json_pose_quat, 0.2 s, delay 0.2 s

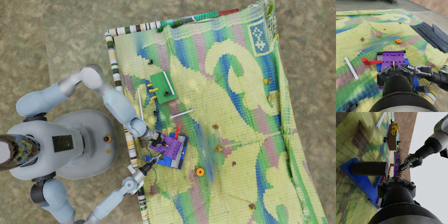R 575 -184 94, 86 49 -16, 14 8 99, 4. L 598 -144 104, 42 -47 -77, -61 -78 15, 6. Camera 634 -57 1429, 2 9 -100, 97 -22 0
{"right": {"position": [0.575, -0.184, 0.094], "rotation": [0.326, 0.381, 0.659, 0.560], "gripper": 0.004}, "left": {"position": [0.598, -0.144, 0.104], "rotation": [0.173, 0.899, -0.282, 0.288], "gripper": 0.006}}

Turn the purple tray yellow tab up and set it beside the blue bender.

{"right": {"gripper": 0.020}, "left": {"position": [0.597, -0.145, 0.104], "rotation": [0.173, 0.899, -0.281, 0.288], "gripper": 0.000}}
